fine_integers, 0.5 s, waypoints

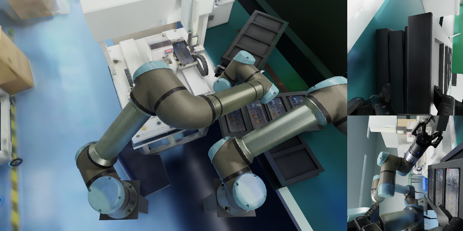R 391 -633 231, -5 100 0, 0 0 -100, 88. L 637 -353 103, 73 -50 -47, 39 -27 88, 66. Camera -80 18 958, 46 -1 -89, -2 -100 0
39061,-63300,23082,-15715,-403,433,8760,63681,-35258,10310,18788,9846,5950,6561

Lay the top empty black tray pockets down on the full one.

39058,-63308,23066,-15711,-400,429,8760,62312,-35563,11571,18790,9865,5941,6523
